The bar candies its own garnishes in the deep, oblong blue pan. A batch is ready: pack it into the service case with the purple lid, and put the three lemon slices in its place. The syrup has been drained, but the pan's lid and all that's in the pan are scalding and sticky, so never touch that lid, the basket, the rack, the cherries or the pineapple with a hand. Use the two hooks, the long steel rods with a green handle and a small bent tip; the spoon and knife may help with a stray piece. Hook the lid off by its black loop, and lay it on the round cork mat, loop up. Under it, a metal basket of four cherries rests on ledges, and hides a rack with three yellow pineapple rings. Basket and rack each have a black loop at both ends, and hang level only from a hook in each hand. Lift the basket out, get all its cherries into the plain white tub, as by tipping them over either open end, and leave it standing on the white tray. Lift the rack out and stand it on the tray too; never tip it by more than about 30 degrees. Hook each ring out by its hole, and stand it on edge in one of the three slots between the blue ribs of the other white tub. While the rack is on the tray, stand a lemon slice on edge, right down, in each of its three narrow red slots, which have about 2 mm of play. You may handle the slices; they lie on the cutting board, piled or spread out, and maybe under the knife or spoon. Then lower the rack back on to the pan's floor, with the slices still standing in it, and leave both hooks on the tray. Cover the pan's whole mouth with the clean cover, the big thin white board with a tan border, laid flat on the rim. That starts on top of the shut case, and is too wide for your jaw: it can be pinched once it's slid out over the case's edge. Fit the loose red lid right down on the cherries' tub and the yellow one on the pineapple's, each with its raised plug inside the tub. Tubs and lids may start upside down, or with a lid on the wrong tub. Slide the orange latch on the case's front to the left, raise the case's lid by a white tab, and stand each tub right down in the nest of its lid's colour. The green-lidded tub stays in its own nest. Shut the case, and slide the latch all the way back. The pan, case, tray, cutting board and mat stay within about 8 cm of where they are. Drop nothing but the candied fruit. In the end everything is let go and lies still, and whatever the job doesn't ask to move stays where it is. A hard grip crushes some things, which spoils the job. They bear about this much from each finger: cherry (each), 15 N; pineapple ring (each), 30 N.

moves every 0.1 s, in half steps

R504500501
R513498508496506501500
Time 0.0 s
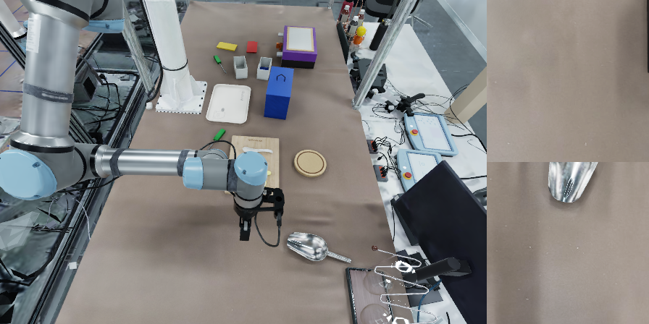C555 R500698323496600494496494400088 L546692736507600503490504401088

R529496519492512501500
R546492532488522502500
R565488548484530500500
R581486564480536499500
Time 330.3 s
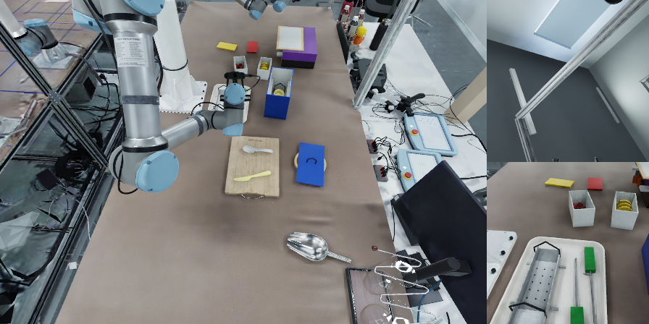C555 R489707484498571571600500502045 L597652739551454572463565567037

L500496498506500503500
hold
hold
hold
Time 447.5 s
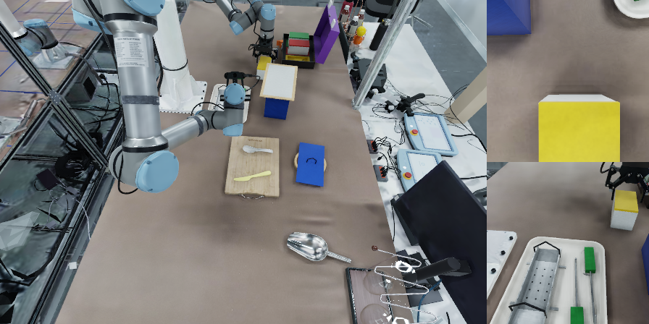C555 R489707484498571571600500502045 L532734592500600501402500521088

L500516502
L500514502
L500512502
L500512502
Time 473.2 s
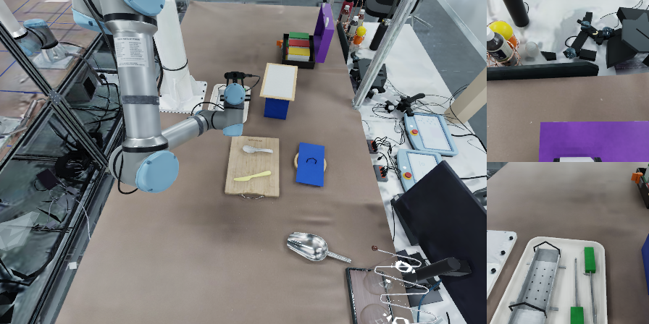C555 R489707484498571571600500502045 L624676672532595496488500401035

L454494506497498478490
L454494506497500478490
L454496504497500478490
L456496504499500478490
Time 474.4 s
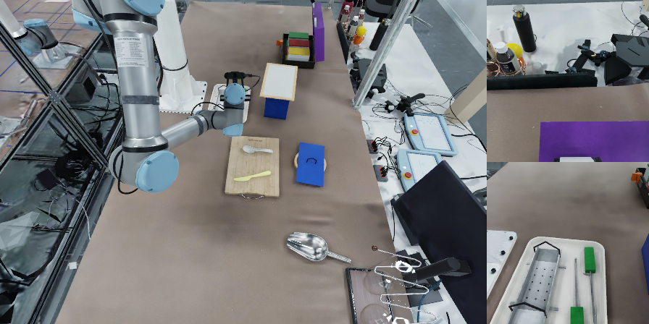C555 R489707484498571571600500502045 L607678674556582494489500401035

L458506503497502478490
L458508503497502478490
L458510503497502476490
L458510503497500476490
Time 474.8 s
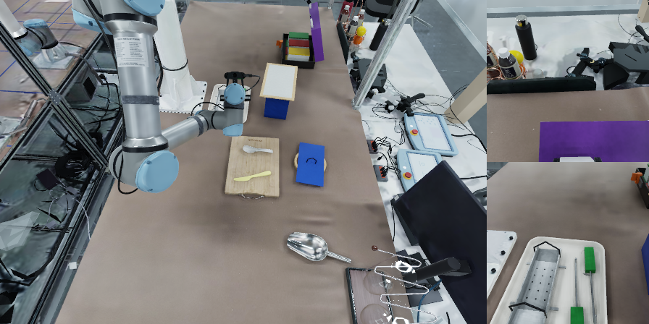C555 R489707484498571571600500502045 L602680674563577492488500401035

L458512503497500476490
L458512503497500478490
L458514503497500478490
L458514503497500478490
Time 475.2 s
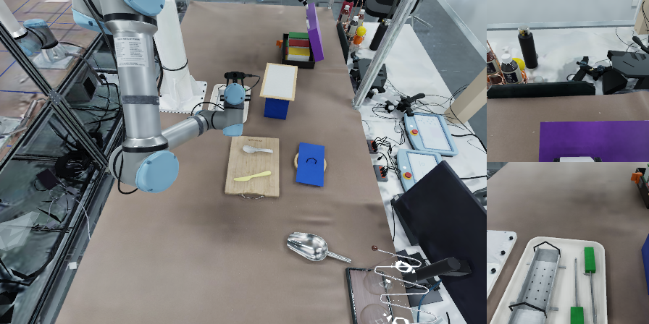C555 R489707484498571571600500502045 L597682675570571492488500401035

L460516503497500478490
L460516503497500478490
L460518503498500482490
L460520503498500486490
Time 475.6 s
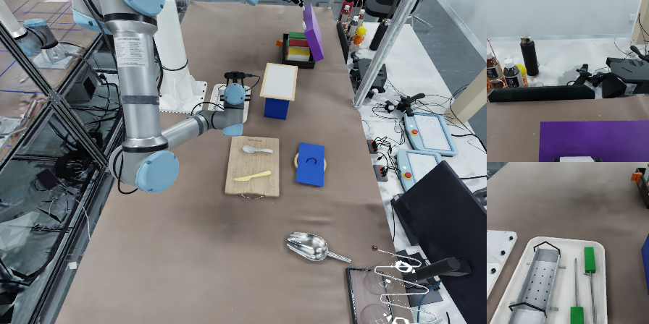C555 R489707484498571571600500502045 L592684676576565491488500401035

L460520503499500490490
L462520503499500492490
L462522503499500496490
L462524503498500500490
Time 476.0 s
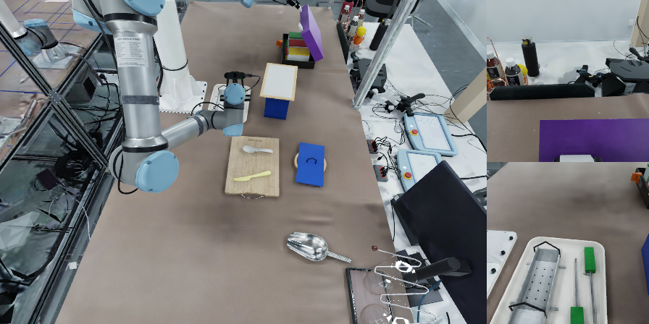C555 R489707484498571571600500502045 L587687676578562491488501401035

L462526503499500504490
L464526503499500506490
L464528503501500508490
L464528503501500508490
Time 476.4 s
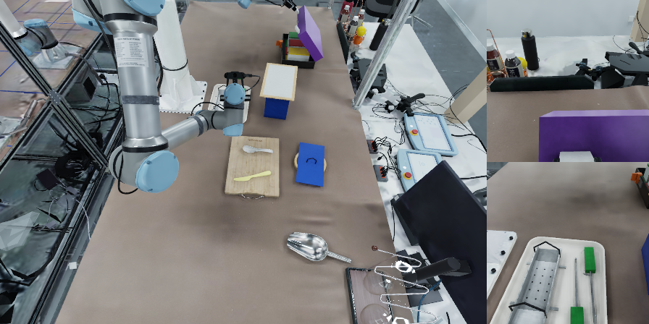C555 R489707484498571571600500502045 L583691677576564491488500401035

L464530503501500508490
L466530502501500508490
L466532502501500508490
L468534504501500508490
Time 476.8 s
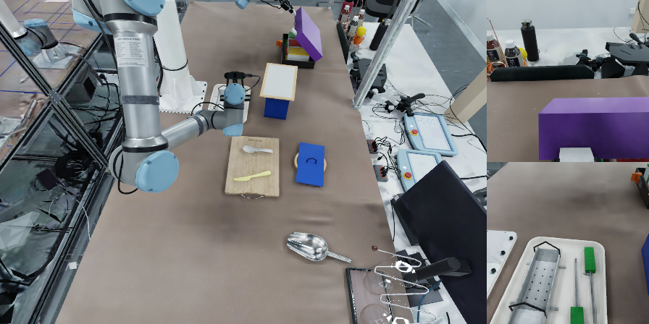C555 R489707484498571571600500502045 L579694677574566491488500401035

L468536504501500510490
L470536504501500510490
L470538504501500510490
L470540504501500510490
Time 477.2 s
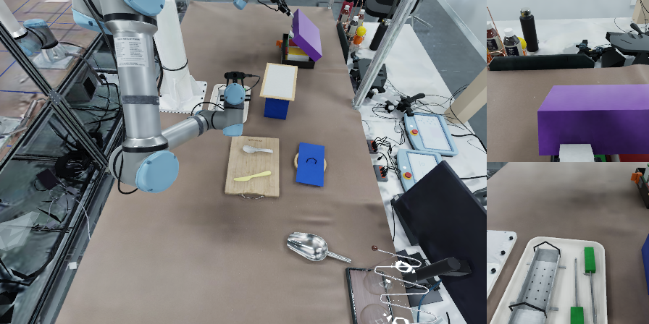C555 R489707484498571571600500502045 L575699678571570492488500401035

L472540502501500510490
L472540502501500510490
L474542501501500510490
L474544503501500508490
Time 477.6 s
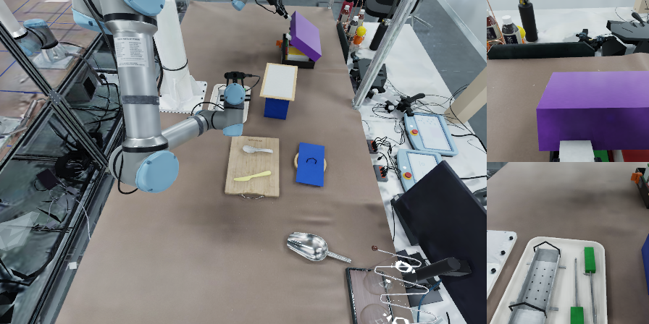C555 R489707484498571571600500502045 L571704678568573492488500401035

L476544503501500508490
L478544503501500508490
L480544503501500508490
L480544503501500510490
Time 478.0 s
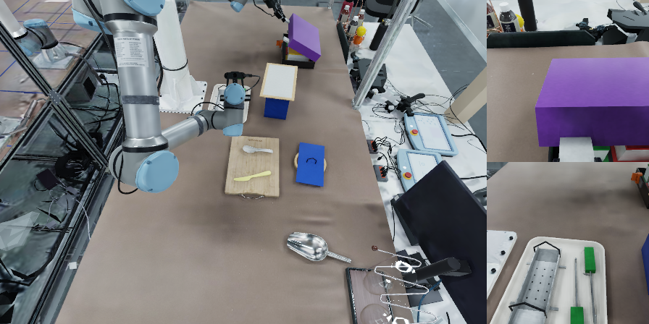C555 R489707484498571571600500502045 L568709678566575492488500401035

L480544503501500510490
L482544502501500510490
L482546502501500510490
L484546502501500508490
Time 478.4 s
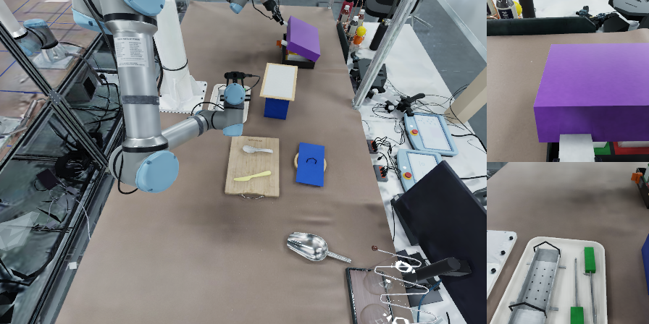C555 R489707484498571571600500502045 L566714679562578493488500401035

L486546502501500508490
L488546502501500508490
L492534499501500506490
L494532499501500506490
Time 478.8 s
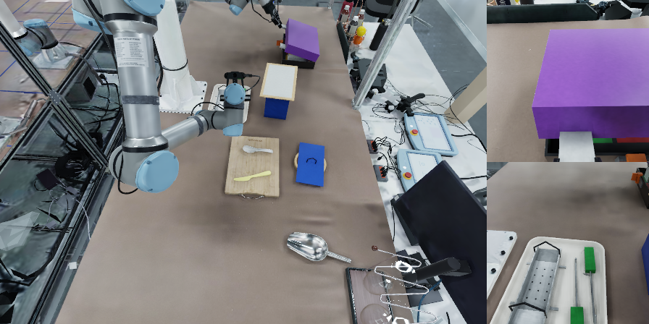C555 R489707484498571571600500502045 L564720679560580493488500401035

L494530499501500506490
L496530499
L496530499499500506490
L496530499
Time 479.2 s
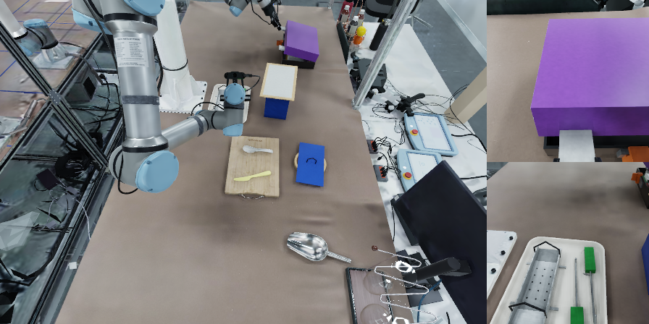C555 R489707484498571571600500502045 L563723679558581493488500401035

L498526498499500504490
L498522498
L500520498501500504490
L500518498
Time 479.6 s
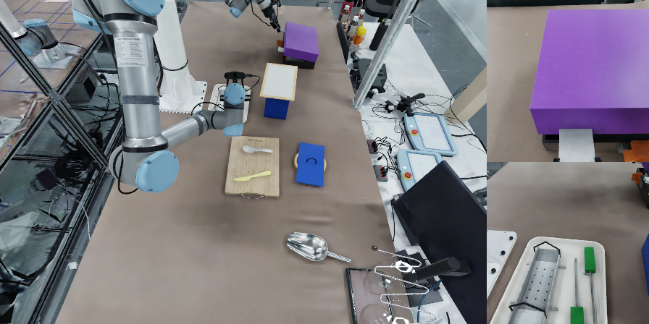C555 R489707484498571571600500502045 L562726679556582493488500401035

L502516498
L502516498
L502514498500498502490
L502512498
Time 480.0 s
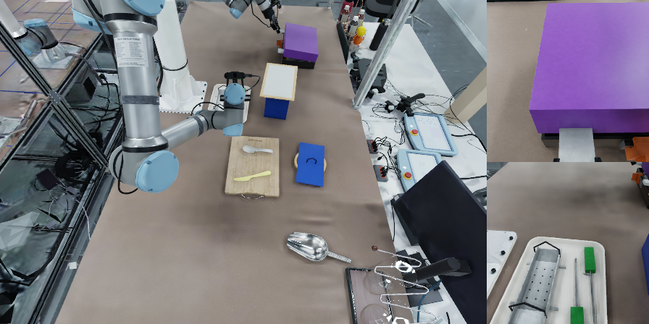C555 R489707484498571571600500502045 L562729679555583493488500401035

L502510498
L502510498500500502490
L504510498
L504508498
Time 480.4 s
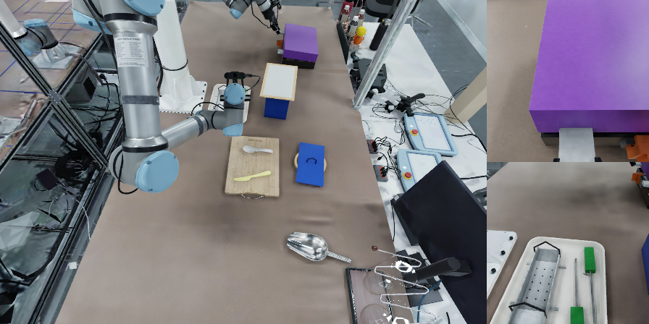C555 R489707484498571571600500502045 L561730679554584494488500401035

L504508498
L504508498
L502508498500500502490
L502508498
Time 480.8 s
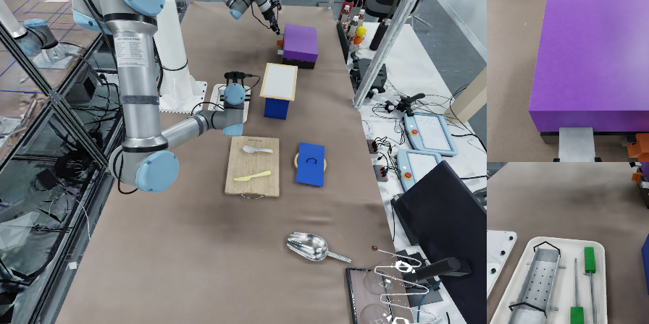C555 R489707484498571571600500502045 L561731679554584494488500401035

L502506498
L502508498
L502508498
L502508498
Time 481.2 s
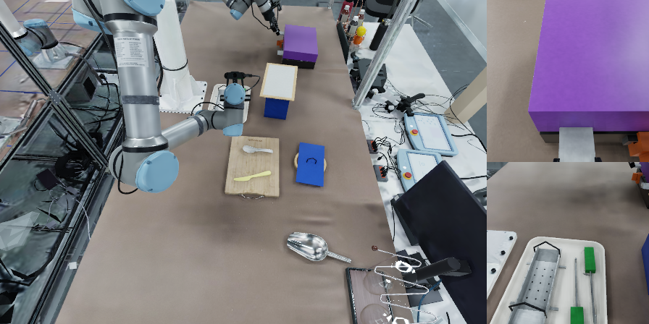C555 R489707484498571571600500502045 L561732679553584494488500401035

L502506498
L504504498
L504502498
L504500498
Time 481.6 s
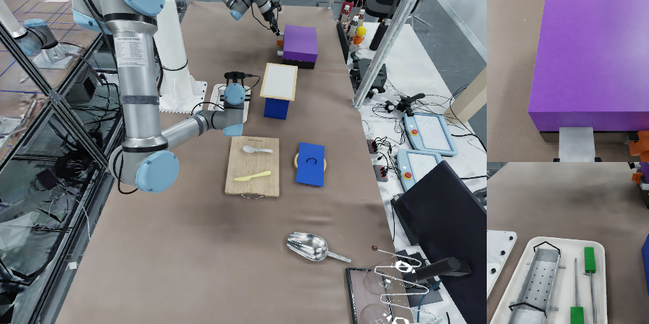C555 R489707484498571571600500502045 L561733679553584494488500401035

L504500498
L504498498
L504498498
L504498498
L504498498
L504498498
L504498498500500500514
L504498498500500500513
L502498498500500500513
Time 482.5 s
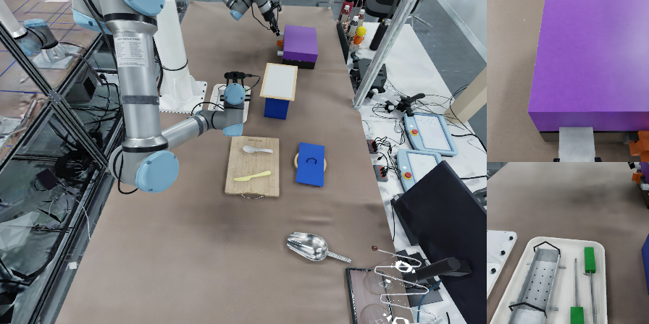C555 R489707484498571571600500502045 L561733679553585494488500401035

L502498498500500500513
L502498500500500500512
hold
hold
